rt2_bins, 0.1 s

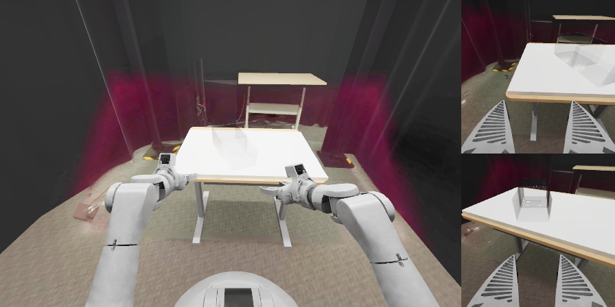R 449 -145 64, 76 30 -57, 37 -93 0, 80. L 496 237 82, 84 0 -55, 1 -100 0, 119. Base. Camera -116 26 597, 84 0 -55, 0 -100 0

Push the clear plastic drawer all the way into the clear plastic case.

0 128 128 128 128 128 128 86 128 128 128 128 128 128 2 131 130 128
